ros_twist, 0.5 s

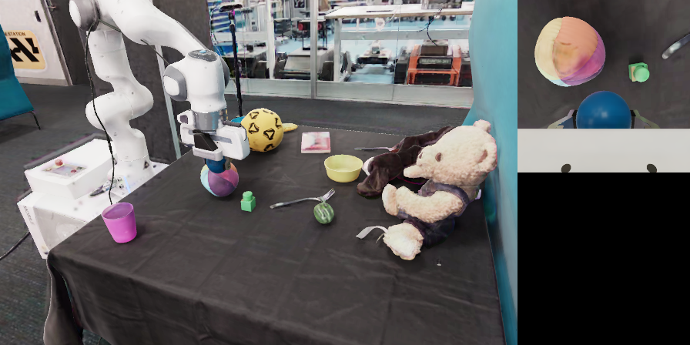R 502 -179 146, -3 -1 -100, 99 -11 -2, 51. Camera 1008 -893 571, -42 78 -47, 90 43 -7

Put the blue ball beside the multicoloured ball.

twist: {linear: {x: -0.032, y: -0.056, z: -0.086}, angular: {x: 0.00, y: 0.00, z: -0.01}}
gripper: {position: 0.046}
